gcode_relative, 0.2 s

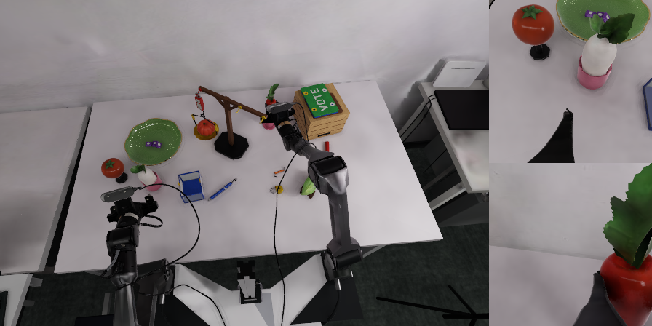R 622 -148 134, 96 23 -17, 23 -97 0, 39. L 208 342 204, 73 17 -66, 22 -98 -1, 76. Camera -148 1 1034, 49 -1 -87, -7 -100 -3

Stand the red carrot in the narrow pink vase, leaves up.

T1 G91 G1 X-0.5 Y0.6 Z-0.1 A0.0 B0.0 C0.0 S27.5
T2 G91 G1 X0.0 Y0.0 Z0.0 A0.0 B0.0 C0.0 S76.9
